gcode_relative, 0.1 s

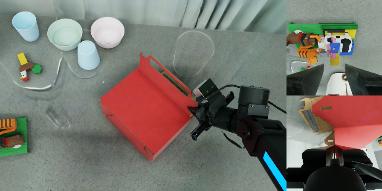R 429 -193 173, 49 54 -69, -69 72 8, 3. L 334 428 162, 42 6 -90, -17 99 -1, 41. Camera 168 6 853, 40 -9 -91, -2 -100 8

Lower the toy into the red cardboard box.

T1 G91 G1 X3.4 Y12.1 Z7.7 A-3.1 B-3.2 C1.9 S0.0
T2 G91 G1 X0.0 Y0.0 Z0.0 A0.0 B0.0 C0.0 S41.9
